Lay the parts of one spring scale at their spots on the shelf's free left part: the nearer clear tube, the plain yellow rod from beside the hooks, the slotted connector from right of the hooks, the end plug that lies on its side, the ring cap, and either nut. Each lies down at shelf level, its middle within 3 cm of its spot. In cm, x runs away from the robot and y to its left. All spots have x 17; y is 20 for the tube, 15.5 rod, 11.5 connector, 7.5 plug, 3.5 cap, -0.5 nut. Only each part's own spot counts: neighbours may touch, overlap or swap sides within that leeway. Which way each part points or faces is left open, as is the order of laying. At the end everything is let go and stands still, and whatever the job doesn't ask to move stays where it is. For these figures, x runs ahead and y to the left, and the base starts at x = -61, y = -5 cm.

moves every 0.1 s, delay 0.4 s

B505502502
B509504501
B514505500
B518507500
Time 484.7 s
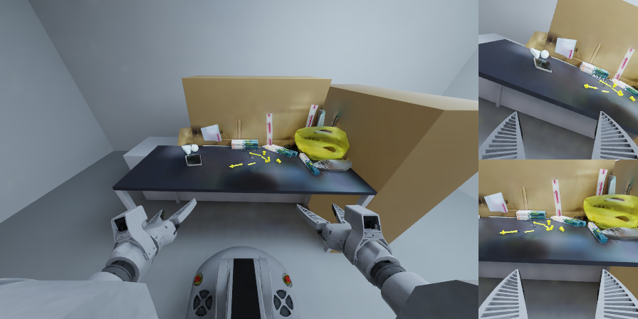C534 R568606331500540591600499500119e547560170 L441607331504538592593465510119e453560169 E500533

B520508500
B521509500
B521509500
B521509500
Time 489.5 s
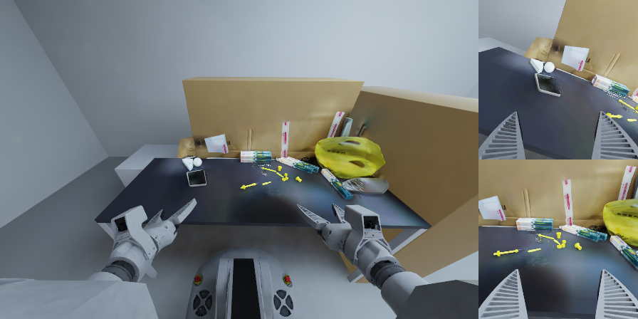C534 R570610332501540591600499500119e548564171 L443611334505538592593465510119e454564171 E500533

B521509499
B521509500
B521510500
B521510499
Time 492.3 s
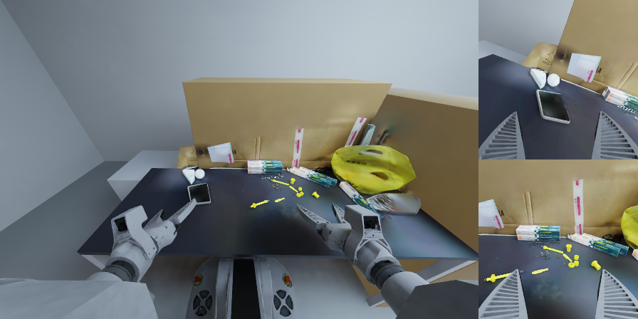C533 R570609335502540591600499499119e548564174 L444610338505538592593465509119e454564175 E500533

B521510499
B521510500
B521510499
B521509499
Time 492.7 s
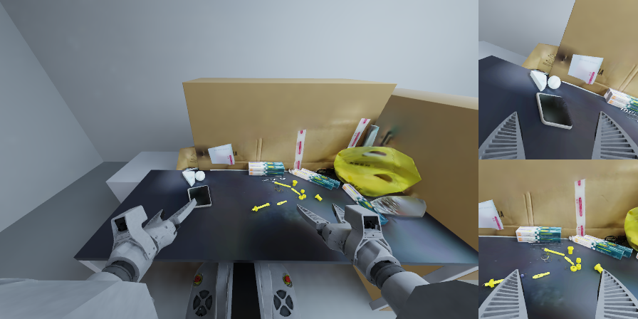C533 R573604337499540591600499502119e555559176 L446605336502538592593465512119e461559174 E500533

B521509500
B521509500
B520509499
B520510499
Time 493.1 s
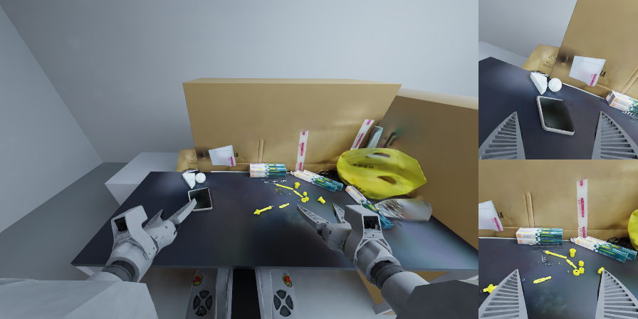C533 R572607335501540591600499500119e551562174 L445608336504538592593465510119e457562174 E500533

B520510499
B521510500
B521510500
B521509499
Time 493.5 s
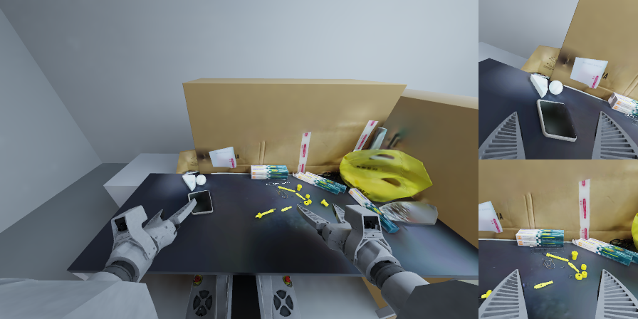C533 R574607331500540591600499501119e555561170 L448608331504538592593465511119e460561169 E500533

B521509499
B521509499
B516508500
B512506500
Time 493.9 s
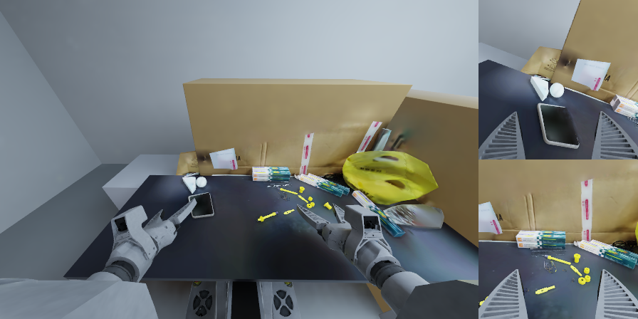C534 R571605331501540591600499500119e550559170 L445606332504538592593465510119e456559170 E500533

B507504500
B504503500
hold
hold
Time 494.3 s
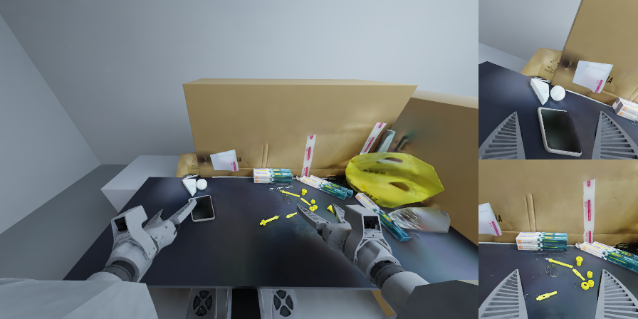C534 R573606336500540591600499500119e553560175 L447607337504538592593465510119e459560174 E500533

hold
R497503509496494496460
R493506517493488492460
R489503525492484490460
R488502527491483489466
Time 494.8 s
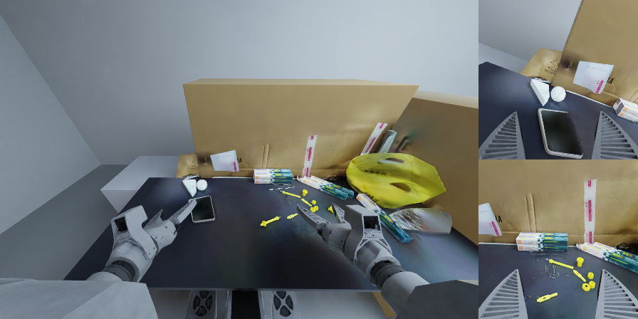C534 R573606335500540591600499500119e556564177 L447607336504538592593465510119e459560174 E500533

R488500529491483489476
R489500530492482489500
R492500530492483488500
R494501529492483487500
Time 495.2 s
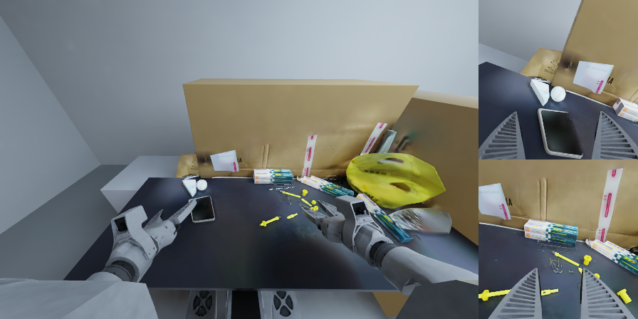C534 R570610342489554584597487521044e571580192 L447607336504538592593465510119e459560174 E500533

R494501529491483487500
R499502529490484486500e588437588
R500504530489483484500e577425593
R502502535488481482500e565411596
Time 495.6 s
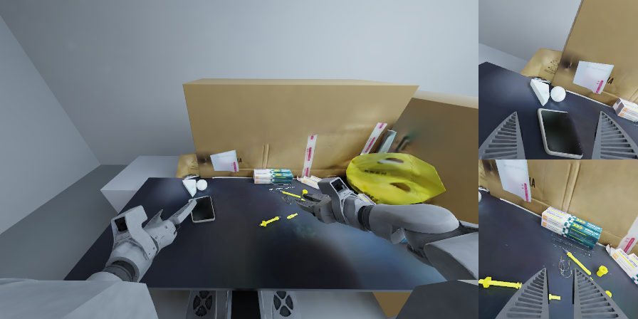C534 R564613352477566571586479547039e598589224 L447607336504538592593465510119e459560174 E500533

R510495541491482482500e544412589
R513489545494484483500e518433578
R508487545494483485500e499455573
R503486548493481485500e488464575
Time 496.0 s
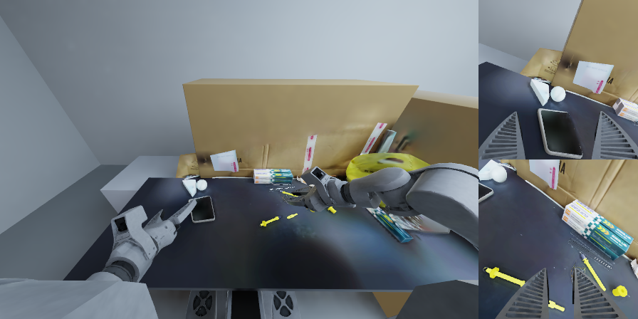C534 R557619357471580553568479570039e621574251 L447607336504538592593465510119e459560174 E500533

R499486549492479484500e480464577
R496485550491477483500e473462579
R495486550490476482500e466459578
R495486550491475482500e461456574
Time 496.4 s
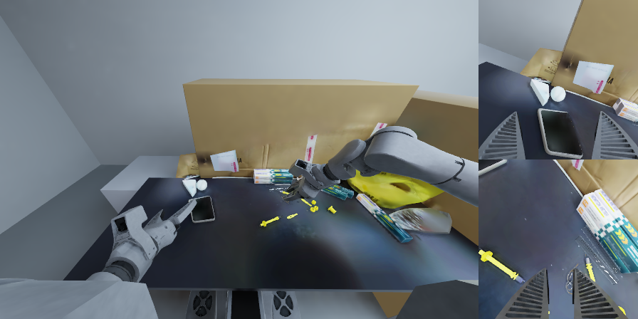C534 R558623365475589537550479584039e626557276 L447607336504538592593465510119e459560174 E500533

R495487548492476483500e456458566
R492487546493479486500e452465555
R488496536493482489500
R488505528493483490500
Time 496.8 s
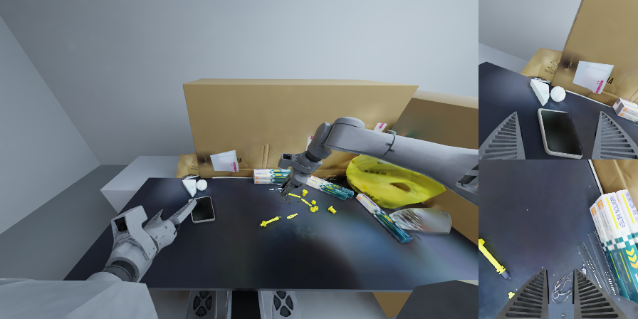C534 R556627376484597516522488597039e617548297 L447607336504538592593465510119e459560174 E500533

R490513518496490494500
R491514513500496498500
R497512504e494496503
R500506499e500493502
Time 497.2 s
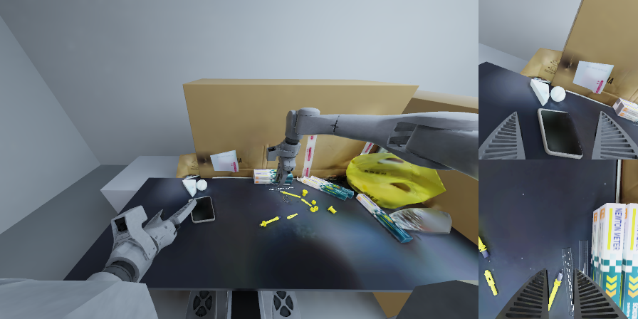C534 R554628389500600501494499600039e601539315 L447607336504538592593465510119e459560174 E500533

R499495504
R498497502
R499499501
hold
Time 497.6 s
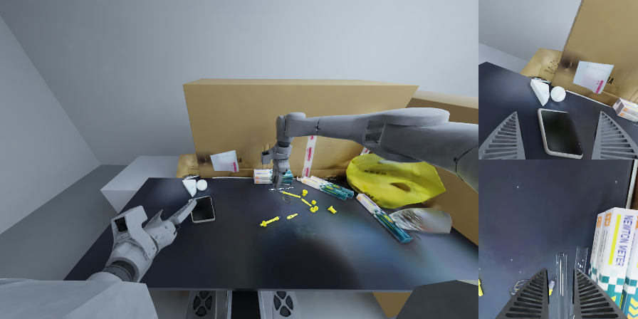C534 R552633391502600500490500600039e593539319 L447607336504538592593465510119e459560174 E500533

hold
hold
hold
R498501499500500500491
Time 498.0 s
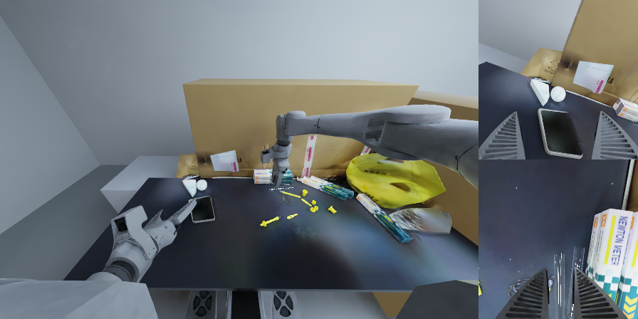C534 R552632392501600501490500600039e593538319 L447607336504538592593465510119e459560174 E500533

R497502498500499501491
R497504498
R499505498e500489502
R499511498e498490503
R499509506
R499513503
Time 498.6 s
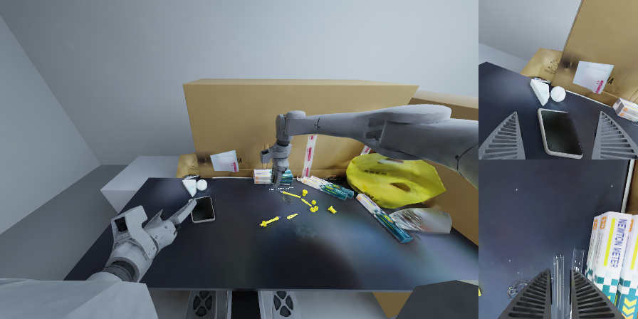C534 R551632392501600501489499599029e593537320 L447607336504538592593465510119e459560174 E500533

R500517498
R500514498
R501511498e497495502
R501507498e498492503
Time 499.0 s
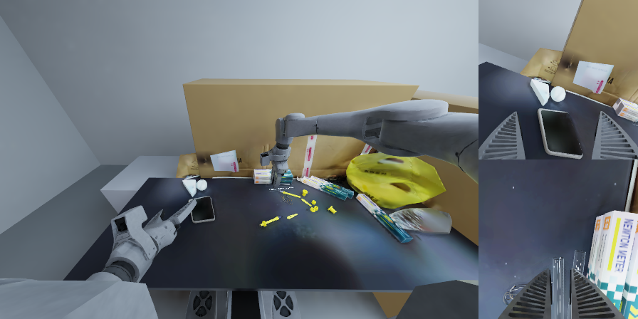C534 R551637392500600501489499599029e593536320 L447607336504538592593465510119e459560174 E500533

R499498504
R499499502500499500482
R500500500500500500482
R500500499500500499494
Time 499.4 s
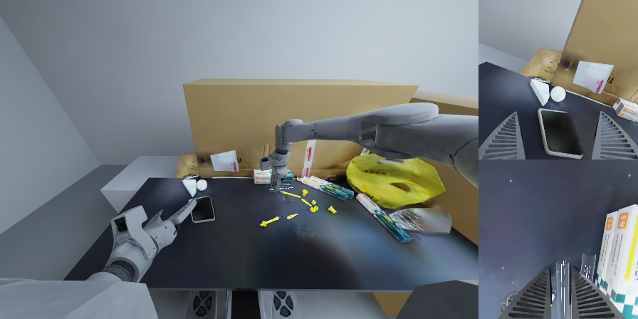C534 R551642391501600500489500599029e592537320 L447607336504538592593465510119e459560174 E500533

R501500499500500499494
R501500500500500500494
R501500500500500500504
R501495500
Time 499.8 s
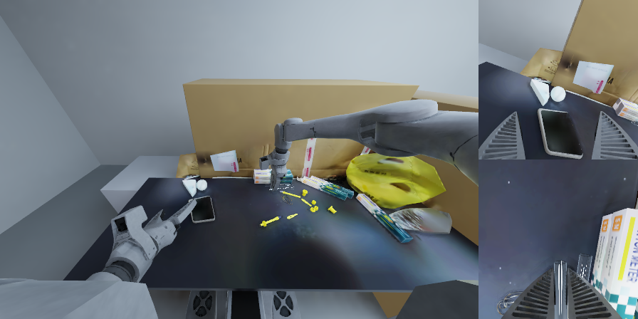C534 R551642391501600501489499599018e592535320 L447607336504538592593465510119e459560174 E500533

R500489500
R501478501
R501471501
R500480502e501482502
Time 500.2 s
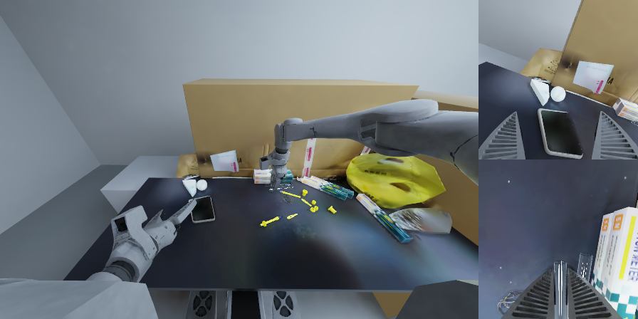C534 R551641391501600501489500599018e592534320 L447607336504538592593465510119e459560174 E500533

R499492502e499488502
R498496503
R498498501
hold
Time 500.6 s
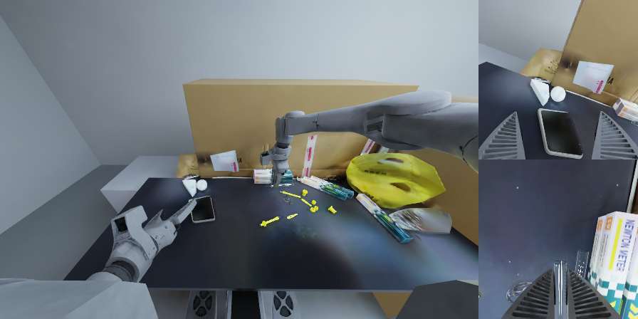C534 R552633390501600500489500599018e593531320 L447607336504538592593465510119e459560174 E500533

hold
hold
R490497495500494500500
R481493491500489500500
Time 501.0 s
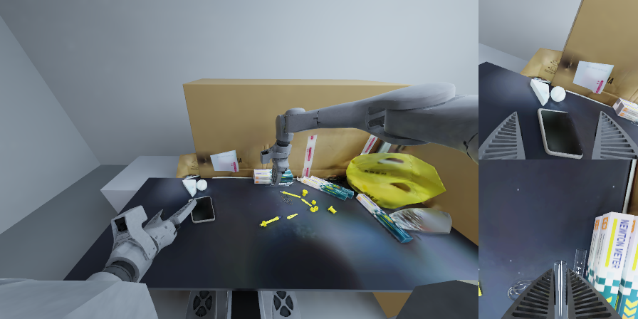C534 R551632391501600501489499599018e593528321 L447607336504538592593465510119e459560174 E500533

R471491486500480500500
R464491483500473499500
R460492481500471499500e489483505
R460494480501471500500e487483505
R457495481501471501500
R459498482501470500500
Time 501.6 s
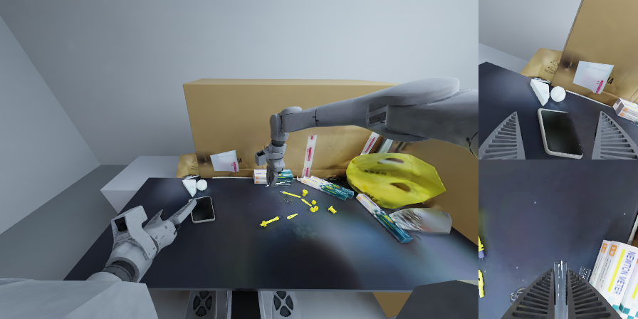C534 R540630386500600500464500593017e592525321 L447607336504538592593465510119e459560174 E500533

R459500481500470499500
R459500479500471499500
R458501480500471500500e473493506
R458502479500471500500e471493505
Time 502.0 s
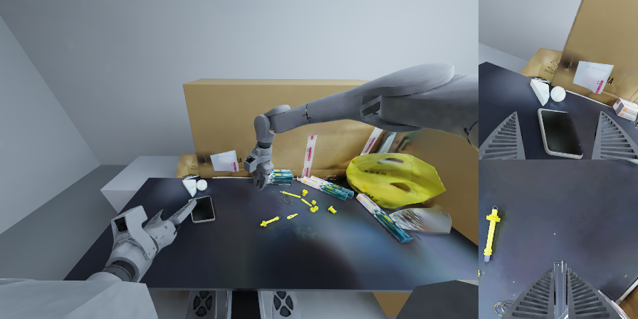C534 R524628377500600501429499571017e586521323 L447607336504538592593465510119e459560174 E500533

R458500481501470500500
R459502481501470500500
R461511481500477500500
R464519481499483500500
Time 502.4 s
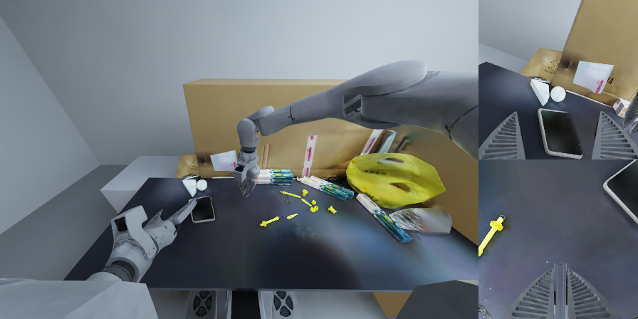C534 R507629369500600501407500537017e576520326 L447607336504538592593465510119e459560174 E500533

R477524488500491500500e477511500
R489527494e486510499
R497520499
R499515500
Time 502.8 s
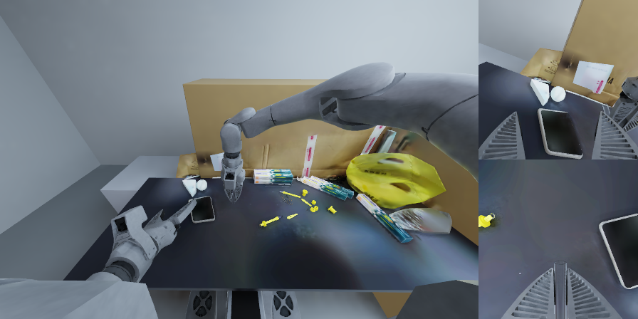C534 R493632362500600501400500504017e566522327 L447607336504538592593465510119e459560174 E500533

R500508501500501500514
R500504502500501500513
R500502502500500500509
hold
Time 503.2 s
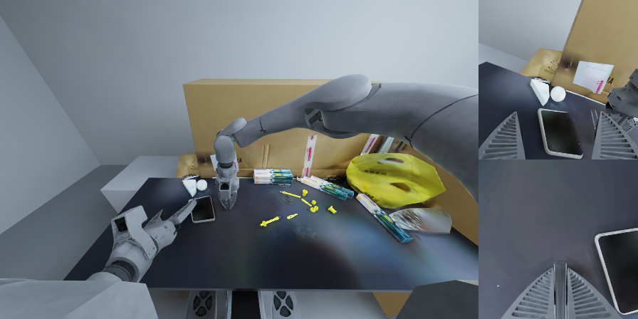C534 R490640360499600501400499501017e561525326 L447607336504538592593465510119e459560174 E500533

hold
hold
hold
hold
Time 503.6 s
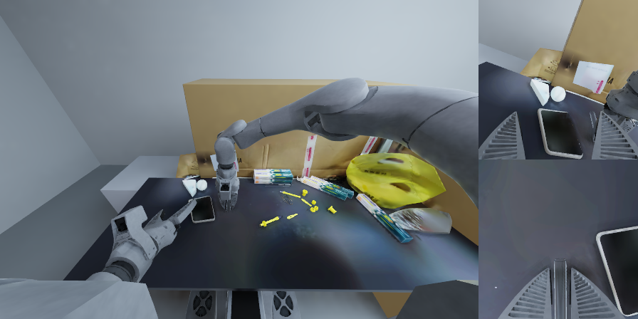C534 R490641361499600501400499502029e561526326 L447607336504538592593465510119e459560174 E500533

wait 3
R500489500
R500478500
R510472504500510500505
R521472509500519500505
R532481516501525500500
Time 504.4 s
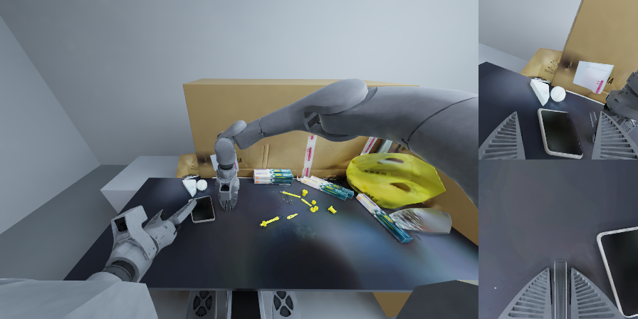C534 R490640360500600501400500501029e562525326 L447607336504538592593465510119e459560174 E500533

R537490518501528500500e529480498
R541497517501530500500e528484496
R539496519501529500500
R540498518500529500500
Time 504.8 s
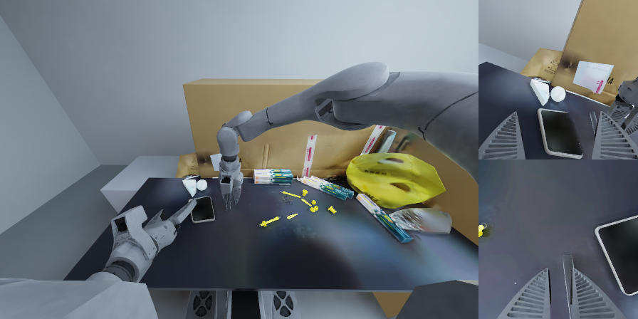C534 R497631362500600501403499522033e568519326 L447607336504538592593465510119e459560174 E500533

R540500517500530500500
R541500516501530500500
R541500516501529500500
R541500516500529500500
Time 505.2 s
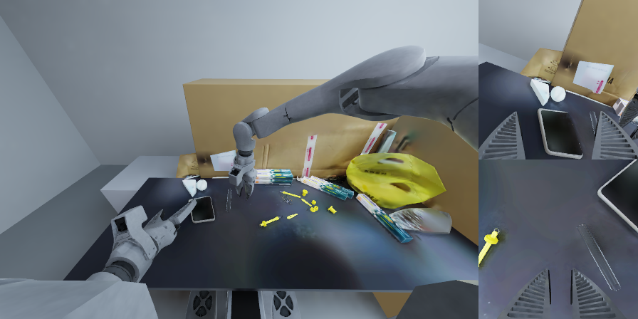C534 R512630369500600501419500559033e579515325 L447607336504538592593465510119e459560174 E500533

R541500516500530500500
R542500516500530499500
R542501514500529499500
R540502514500529500500
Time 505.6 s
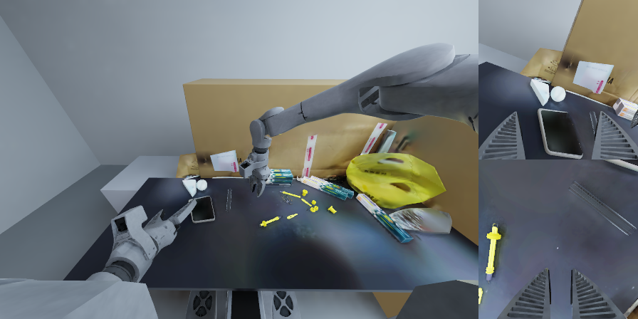C534 R527631375500600501450499586033e587515323 L447607336504538592593465510119e459560174 E500533

R539501514500530500500
R540501514500530500500
R540502514500529500500e509517497
R534502511500524500500e507516497
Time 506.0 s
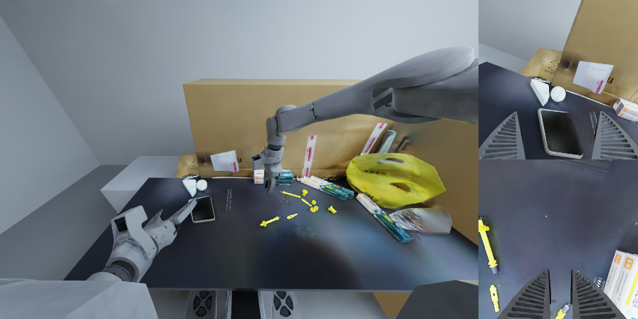C534 R543631381501600501488499599033e592516321 L447607336504538592593465510119e459560174 E500533

R529505505499519500500
R515503502499510500500
R506501500499504500500
R501500498
